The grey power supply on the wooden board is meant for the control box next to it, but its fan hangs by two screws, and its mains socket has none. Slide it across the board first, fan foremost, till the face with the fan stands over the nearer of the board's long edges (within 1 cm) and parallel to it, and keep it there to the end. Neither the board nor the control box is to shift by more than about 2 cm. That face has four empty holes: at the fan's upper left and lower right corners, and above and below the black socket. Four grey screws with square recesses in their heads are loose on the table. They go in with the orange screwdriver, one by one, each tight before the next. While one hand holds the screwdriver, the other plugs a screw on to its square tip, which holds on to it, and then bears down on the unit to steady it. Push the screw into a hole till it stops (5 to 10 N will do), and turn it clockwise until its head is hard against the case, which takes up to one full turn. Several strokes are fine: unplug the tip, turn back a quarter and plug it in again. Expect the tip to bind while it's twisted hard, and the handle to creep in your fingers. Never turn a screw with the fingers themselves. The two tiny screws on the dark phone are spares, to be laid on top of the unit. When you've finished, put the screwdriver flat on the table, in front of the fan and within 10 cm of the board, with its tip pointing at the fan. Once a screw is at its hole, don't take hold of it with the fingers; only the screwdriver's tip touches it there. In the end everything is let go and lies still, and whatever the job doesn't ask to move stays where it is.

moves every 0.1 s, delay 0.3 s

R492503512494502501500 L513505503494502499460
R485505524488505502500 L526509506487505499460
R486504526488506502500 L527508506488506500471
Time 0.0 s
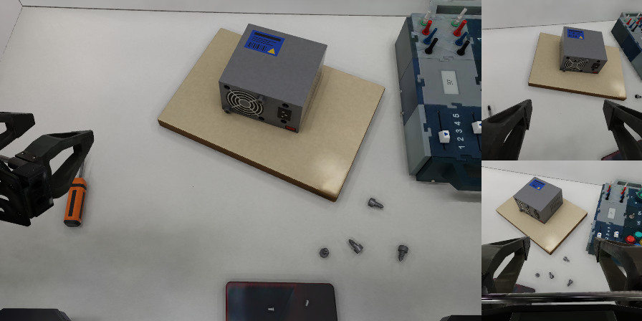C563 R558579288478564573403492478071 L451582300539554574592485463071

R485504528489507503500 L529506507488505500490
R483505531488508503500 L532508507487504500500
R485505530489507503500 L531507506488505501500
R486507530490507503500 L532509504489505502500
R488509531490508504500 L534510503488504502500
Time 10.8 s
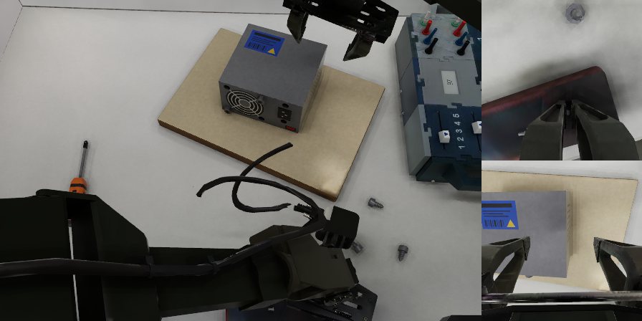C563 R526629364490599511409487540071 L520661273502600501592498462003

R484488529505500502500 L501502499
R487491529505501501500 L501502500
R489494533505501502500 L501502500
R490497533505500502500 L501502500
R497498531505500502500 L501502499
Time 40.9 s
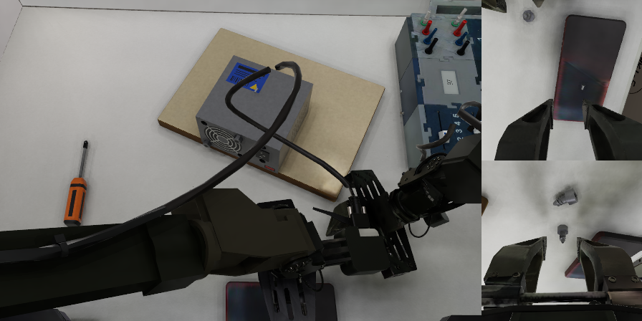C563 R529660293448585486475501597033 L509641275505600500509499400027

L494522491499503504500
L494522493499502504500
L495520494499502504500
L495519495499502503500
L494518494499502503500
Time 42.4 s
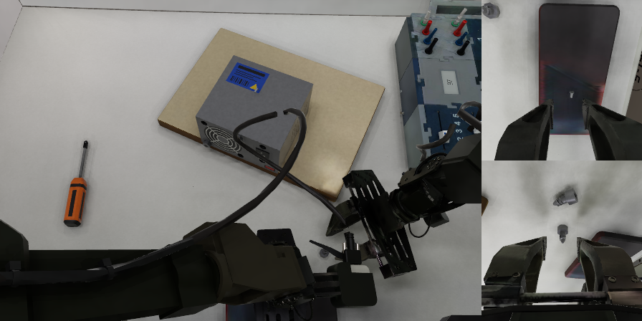C563 R529660293448585486475501597033 L507651270504600499502499400027

L494509495499501504500
L494509495499501503500
L495509494499502503500
L496508495499501503500
L494509495499501503500
L495509495499501503500
L492512491498502505500
L489516489498503506500
L490515489498503506500
L492512491499503505500
L496506496499501502500
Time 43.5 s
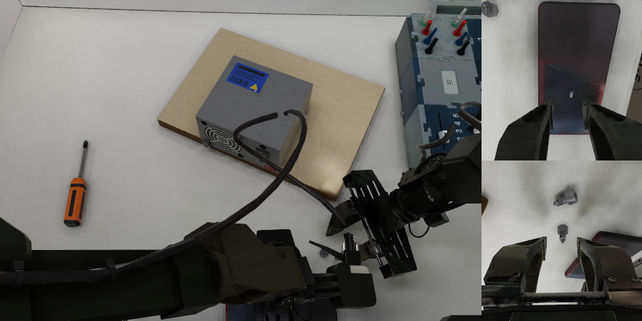C563 R529660293448585486475501597033 L507652270503600499501499400027

L499502500500500501500
L498508500
L498513499
L497515498
L495518498
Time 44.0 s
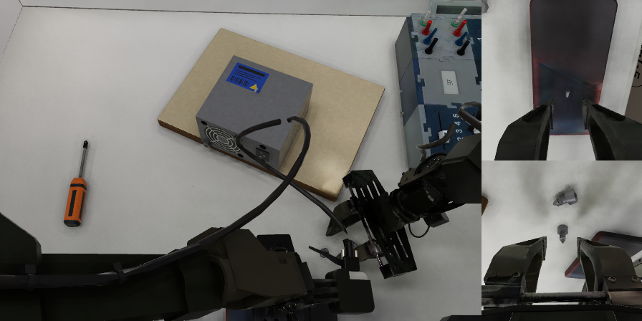C563 R529660293448585486475501597033 L506653269502600499500499400027

L495517497
L494517497499500503500
L494517497
L493516497499501503500
L493514497499501503500
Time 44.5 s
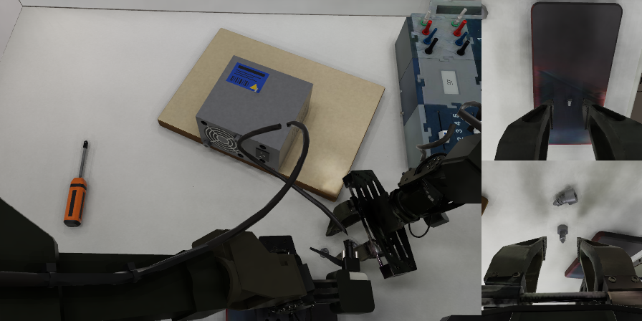C563 R529660293448585486475501597033 L507656269503600499500499400027

L493513497499500503500
L492513497499500503500
L492512497499501503500
L492510497499501503500
L492509497499500504500
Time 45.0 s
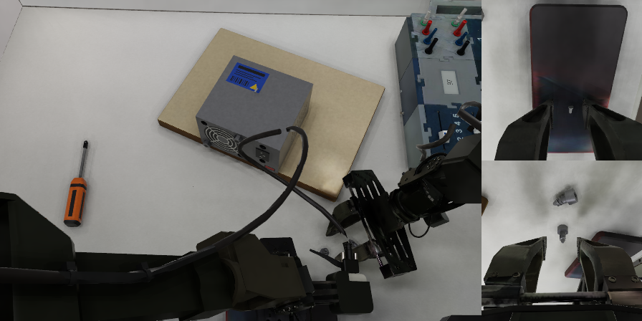C563 R529660293448584486475501597033 L508658270504600499500499400027

L492509497498500504500
L492509497499501504500
L493509497499501503500
L493509497499501503500
L493509497499500503500
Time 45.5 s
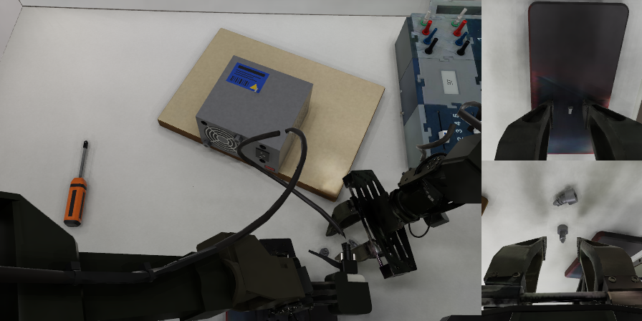C563 R529660293448584486475501597033 L507659269503600499501499400027

L493509497499500503500
L493509497499501503500
L492509497499501503500
L492509497499501504500
L493508497499500504500
L492509497499501504500
L494508497499501503500
L494508497499501503500
L494508497499500503500
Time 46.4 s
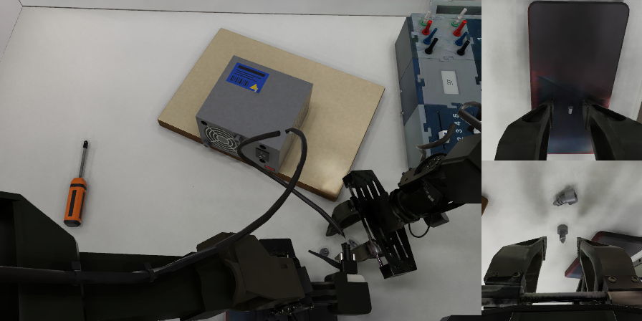C563 R529660293448584486475501597033 L507659269503600499500499400027

L491509496498501504500
L488511494498501506500
L487511494498501506500
L488512495498501505500
L490514495499501504500
L491513496499501504500
L491511496499501504500
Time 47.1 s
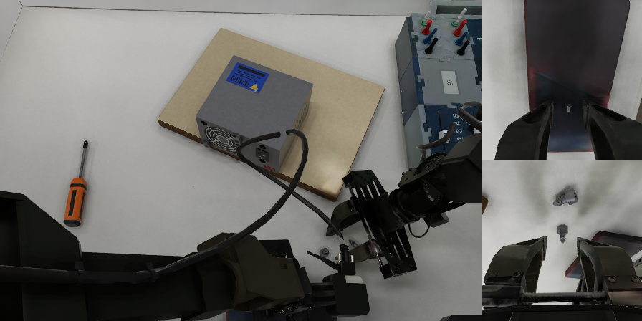C563 R529660293448584486475501597033 L506660269501600498501498400027

L492509496499501504500
L492509496499501504500
L492508496499501504500
L492509496499501504500
L492509496499501504500
L493509496499501503500
L493508496499501503500
L493509496499501504500
L493509496499501504500
L493508496499501503500
L493508496499501503500
L493509496499500503500
L493509496499501503500
L492510496499501503500
L493511496499501504500
L493510496499501503472
L492510496499501503472
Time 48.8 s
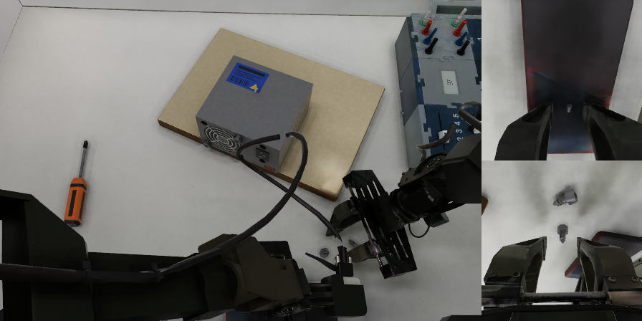C563 R529660293448584486475501597033 L506661269501600498500498400027

L492510495498500504485
L492510494498500504500
L492510494498501504500
L492510494498501504500
L492488494499501504497
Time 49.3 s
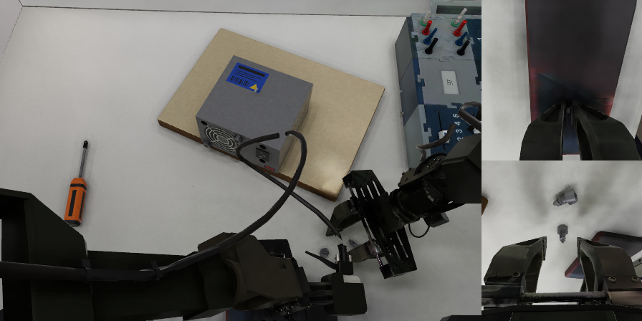C563 R529660293448584486475501597033 L506661270501600499500499400003

L492465494499501504497
L497448502499499502497
L502445509500496500497
L508459522501491498497
L511474532501488497497
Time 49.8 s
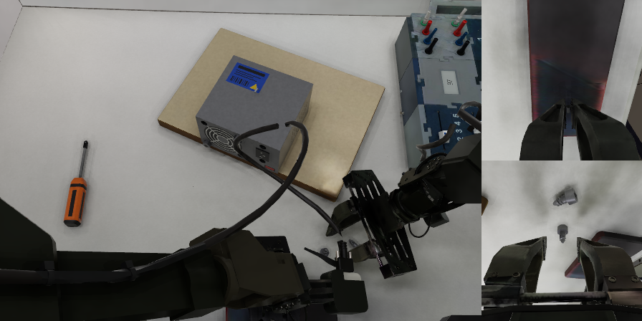C563 R529660293448584486475501597033 L505653269499600498501498400003

L511484536501487497497
L511489538501487496497
L510493539501486496497
L509497539501486496497
L506499540501486497497
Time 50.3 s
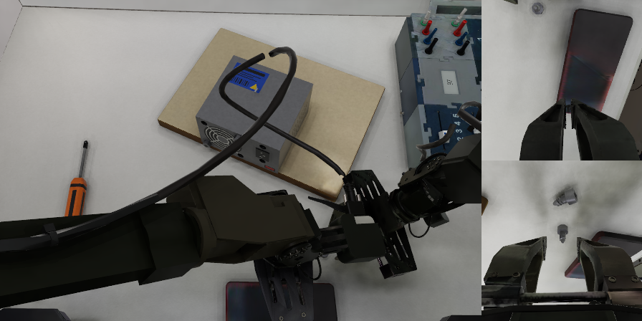C563 R529660293448584486475501597033 L508637280504600500515499401003

L504499541502487497497
L504499542502487497497
L501499543502487497497
L499499543502487496497
L498499542502487496497
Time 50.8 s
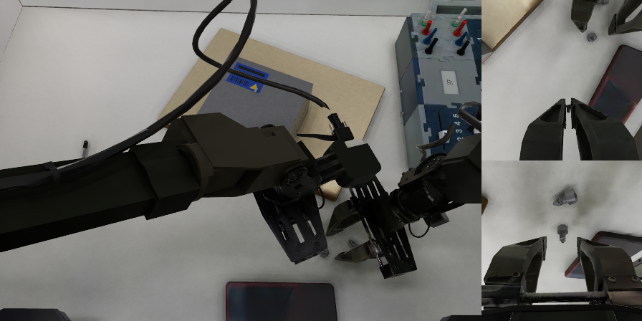C563 R529660293448584486475501597033 L511633297511599505536500407003

L500501529501491498497
L498501528500491498497
L497500532501490498497
L494499539502488497497
L495502528501492498497
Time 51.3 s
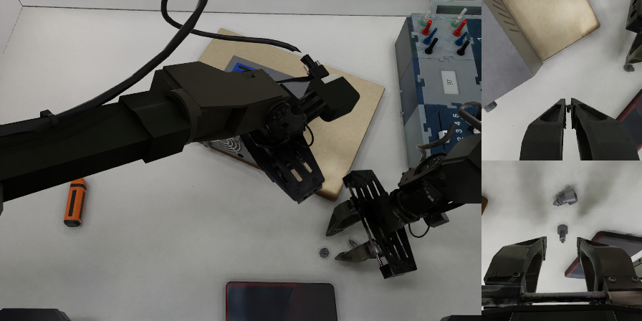C563 R529660293448584486475501597033 L510630314516598511552501415003

L493500529501492498497
L493499532501491498497
L490498539502488497497
L492501528501491498497
L491501528501492498497
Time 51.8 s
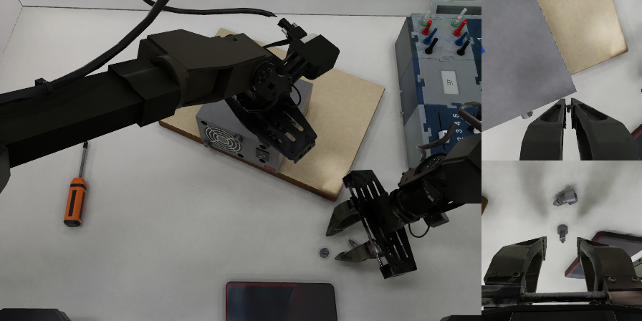C563 R529660293448584486475501597033 L507628327518597516564500423003

L489499531502491498497
L486498538502489497497
L490500528501492498497
L488502527501492498497
L487504528502492498497
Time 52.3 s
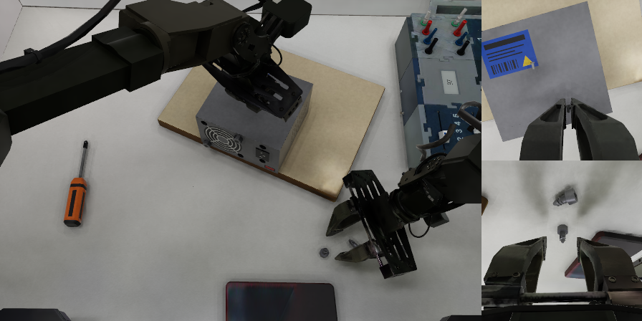C563 R529660293448584486475501597033 L502625340520596522575500434003

L486503531502491498497
L488503525502493499497
L494512515501496499497
L499519508
L501521505
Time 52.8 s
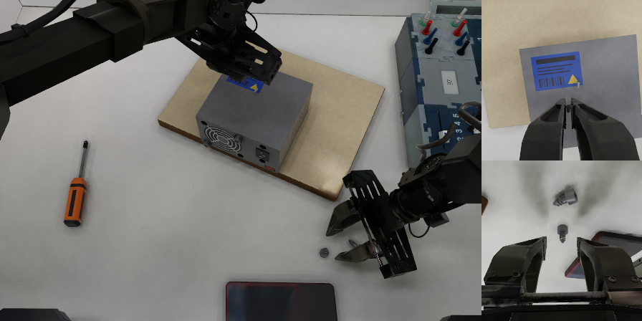C563 R529660293448584486475501597033 L495624352520594527583499444003

L499522502
L497521501
L497518500498499501497
L498518499
L499518498
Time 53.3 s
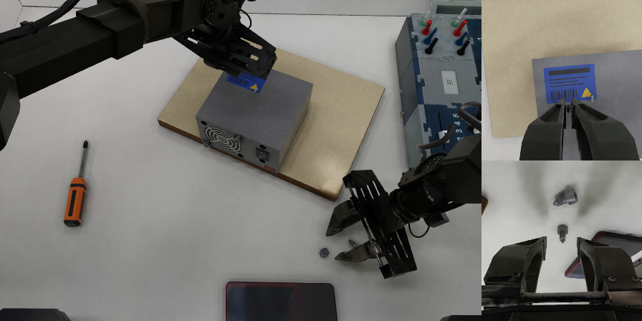C563 R529660293448584486475501597033 L494628356521593530585498447003

L499516498
L499516497
L499517497
L499516498
L499513498
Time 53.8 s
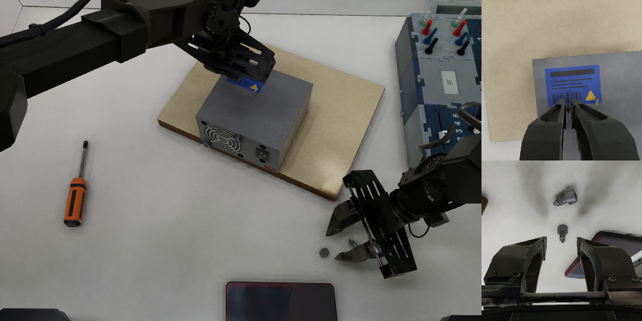C563 R529660293448584486475501597033 L494631356521593530585498447003

L499512497
L498511497
L499510498
L499511497
L499510498
L499511497
L499511497
L499510498
L499510498
L499511497
L499511497
L499510498
L499511498
L499512497
L499512497
L500511498
L499511497
L499511497
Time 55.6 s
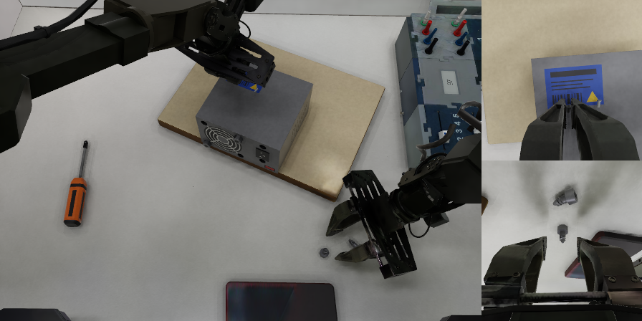C563 R529660293448584486476501597033 L494632356521593530585498447003

L499511497
L500510498
L500510497
L500510497
L500510497
L500510497
L500509497
L500510497
L500510497
L500510497
L500508498
L500505498
L500502499
hold
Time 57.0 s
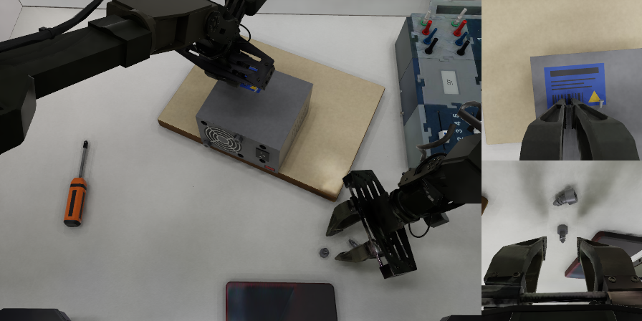C563 R529660293448584486476501597033 L494634356520593529585498448003

L500502499
L500502499
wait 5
L500500500500500500519
L500500500500500500519
L500500501500500500514
hold
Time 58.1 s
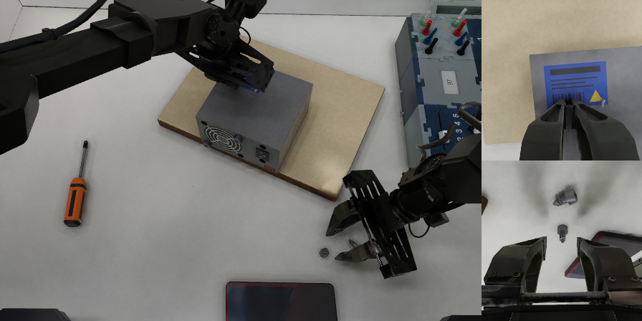C563 R529660293448584486476501597033 L494635356520594529585498448005

hold
hold
hold
L495479499500500500528
L490457499500499500528
L478461499500496500516
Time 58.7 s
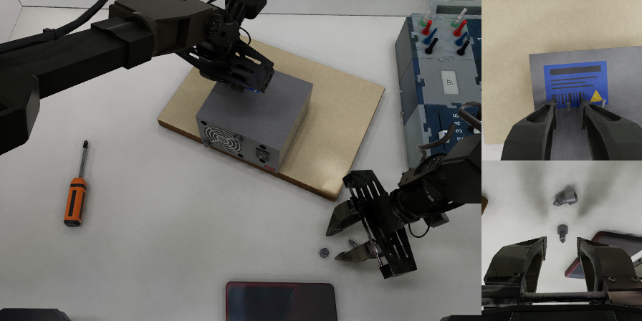C563 R529660293448584486476501597033 L493636356519594529585498448021

L467475501501494500500
L458491500500492500500
L468496499500494500500
L470498496500495500500
L467500493499495501500
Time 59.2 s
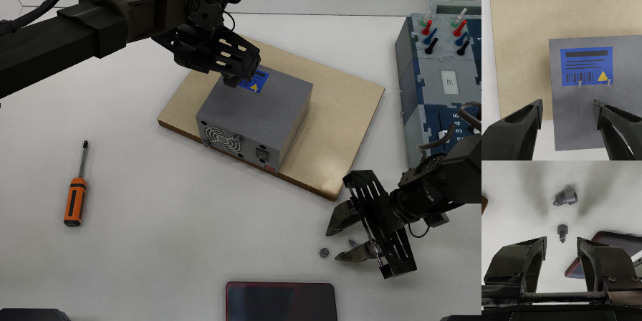C563 R529660293448584486476501597033 L486628354517595527587498451049

L461501490499494501500
L470500495500495500500
L471500493500494500500
L469502488499494500500
L463504485498493501500
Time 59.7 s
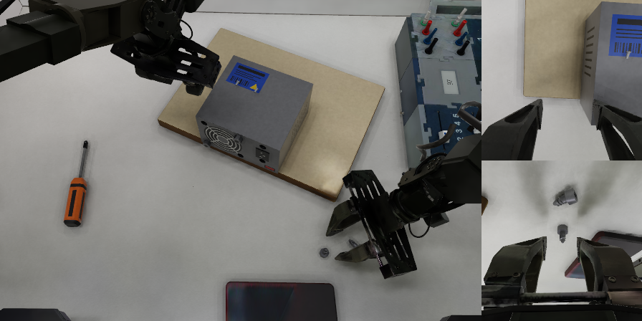C563 R529660293448584486476501597033 L472630351513596525591498459049

L471501491499494501500
L472502488499495500500
L470503484499494500500
L464505481498493501500
L474503487499494500500
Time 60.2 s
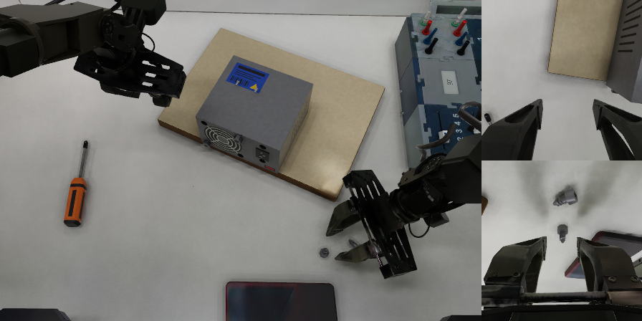C563 R529660293448584486476501597033 L459632346510597523595498467049

L475503485499495500500
L473505480498494500500
L467507475497492501500
L476505483498495501500
L478505481499495500500
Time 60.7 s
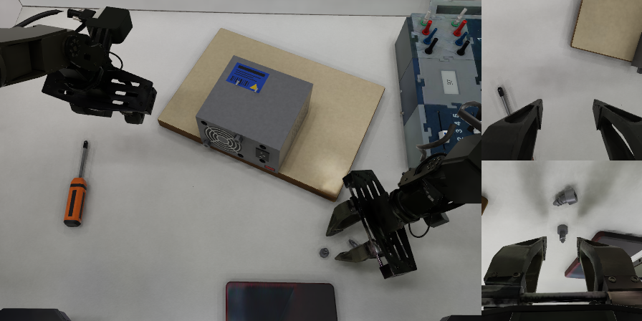C563 R529660293448584486476501597033 L448634339507597521597498476049

L476507476498494500500
L471508470497492500500
L479506479498494500500
L481507477498494500500
L480509472497494500500
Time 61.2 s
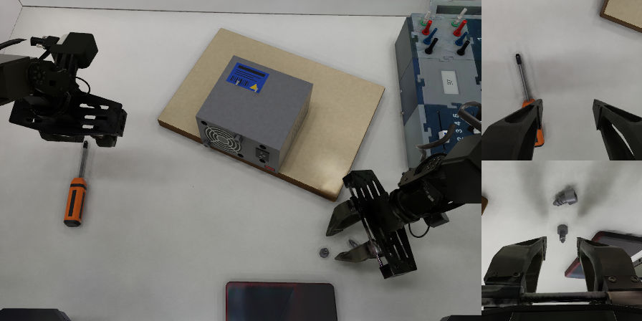C563 R529660293448584486476501597033 L437637330505598518599498485049

L476510467497492500500
L482507476498495500500
L487512479498496500500
L489518480498496500500
L489520479497496500500
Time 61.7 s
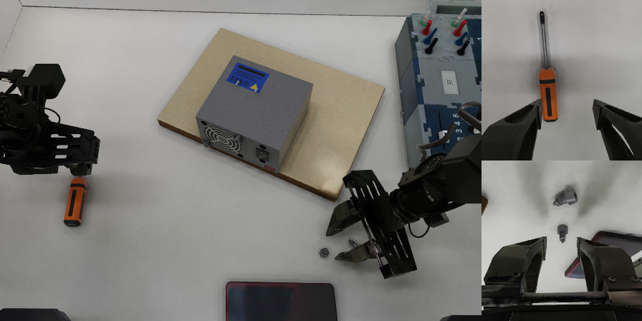C563 R529660293448584486476501597033 L428640319503599516600498495049

L491517483498496500500
L495517488498498500500
L497517493
L498516495
L498515495
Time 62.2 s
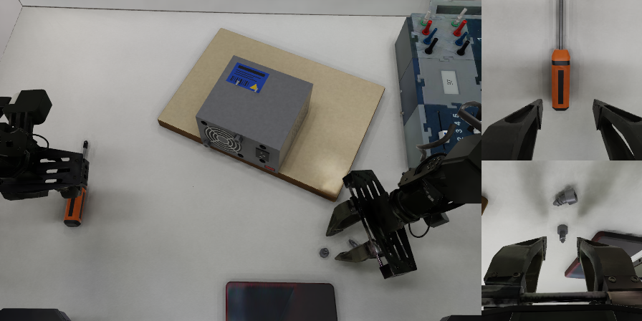C563 R529660293448584486476501597033 L424645313502599515600498500049

L498513495
L498513495
L499513495
L499513495
L499509495
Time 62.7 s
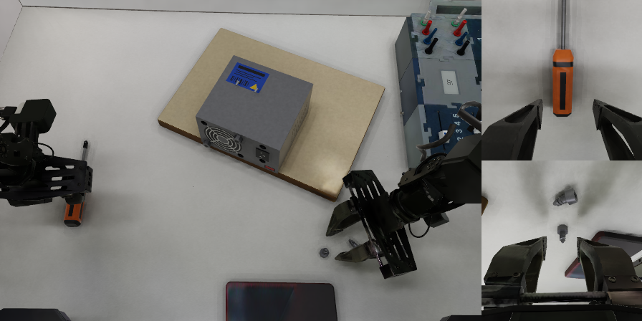C563 R529660293448584486476501597033 L424650312502599515600498501049

L499506494
L499504495
L499504494
L499504494
L499504495
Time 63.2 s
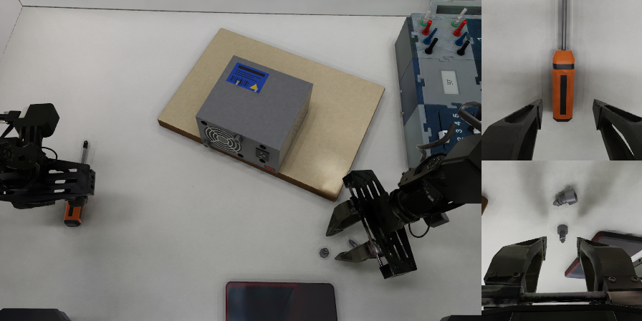C563 R529660293448584486476501597033 L424652312502599515600498501049

L499504495
L499504495
L499504495
L499504495
L499503496
L499502497
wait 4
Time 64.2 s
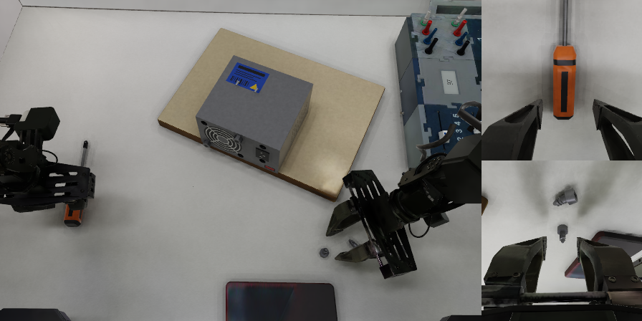C563 R529660293448584486476501597033 L424653311502599513600498501049

R496506499 L499508500
R493512498 L500515500
R492513497 L500514501
R493511497 L500512500
R494510497500500501500 L500511500
R494509497 L500510500
R495508498 L500509500
R495508496 L500508500
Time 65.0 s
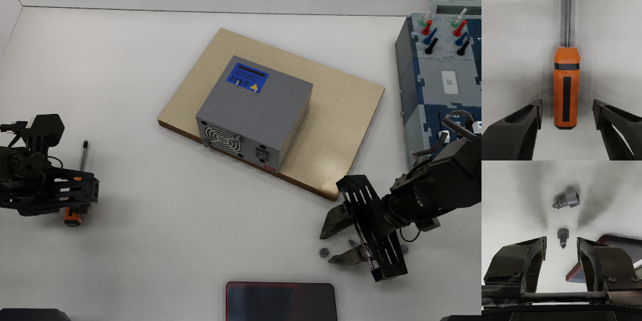C563 R526663293448584486476501597033 L424658311502599513600498501049

R497505497 L500506500
R497505498 L500505500
R497506498 L500506500
R497505498 L500504500
R498503498
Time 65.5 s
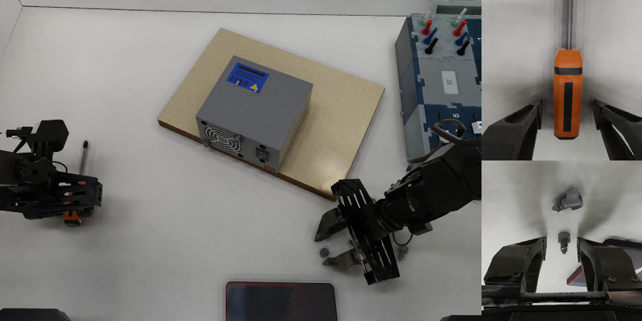C563 R525666293447584487477500597033 L423662311502599513600498501049

R499502499
R499502499
hold
hold
hold
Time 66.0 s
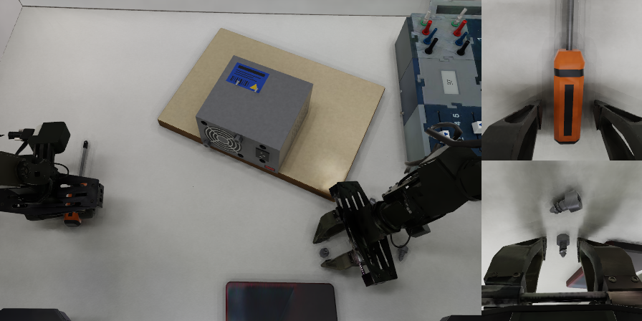C563 R524667292447584487477501597033 L423663311502599513600498501049

hold
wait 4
R500499501501499500467 L500500500500500500460
R500499500500499500467 L500500500500500500460
R500500500500500500481 L500500500500500500464
R500500501500500500487 L500500500500500500476
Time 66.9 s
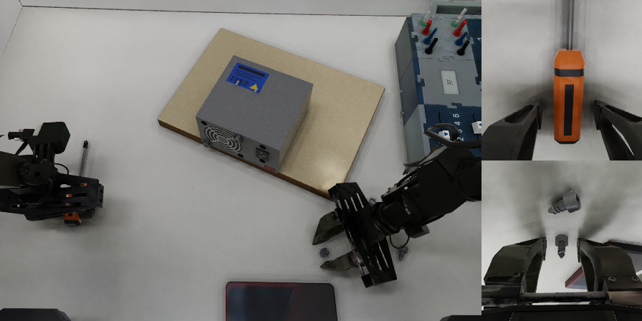C563 R524667292448584486476501597026 L423663311502599513600498501042

R500500500500501500487 L500499501500500500476
R500500500500500500487 L500499501500500500476
hold
hold
hold
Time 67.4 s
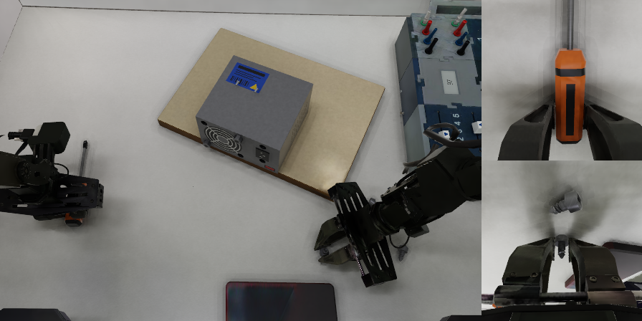C563 R524667292448584486476501597013 L423663311502599513600498501024

hold
R497478501501498501490 L501476499
R494457503501495502490 L502452499
R489458506503490505490 L510449492500503498490
R488472506504487506490 L518459486500505497490
R487482506503487506490 L524468482500507496490
R490487506503491505490 L519479487500506497490
R489489506503491505490 L520482485500506496490
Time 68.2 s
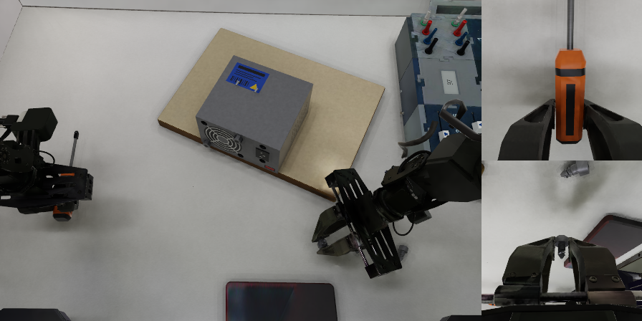C563 R522657293446582483469499595013 L425650309503599512600497500024

R488489507504490505490 L523483480499506495490
R486489507504488506490 L529481476499508495490
R490492505502491505490 L523485483499507496490
R491492504502491505490 L523486482499506496490
R490491505503490506490 L525484479499506495490
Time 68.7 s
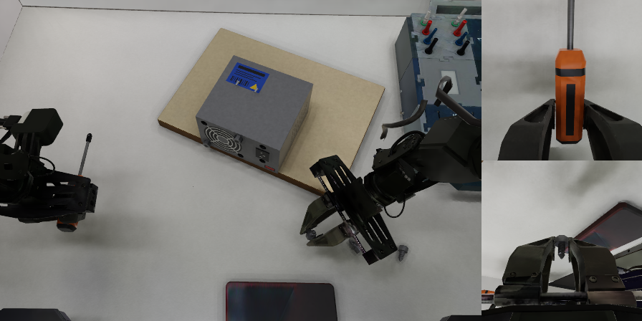C563 R517651294443579478454492589013 L433640301510599511599490492024

R488490506503488506490 L529481477499508495490
R490492505502491505490 L522486482498506496490
R491492504502491505490 L522486482498506496490
R490491504503490506490 L525484479498506495490
R489490505504488506490 L530482476498508494490
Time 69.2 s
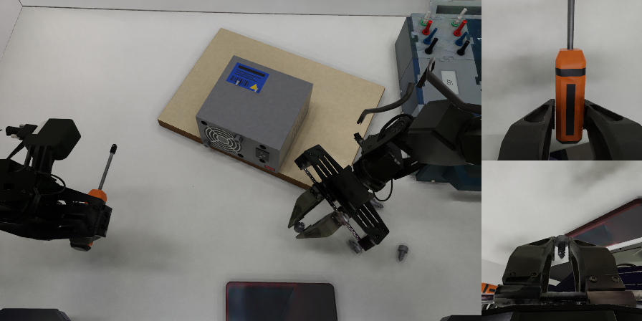C563 R513648296440575471442484580013 L443632292518598509597484481024

R491492504503491505490 L523487482499506496490
R492491504502491505490 L523486482498506496490
R491490505503490506490 L526484481498507495490
R490489505503489507490 L531481478498508495490
R492491504503491505490 L525483486500506496490
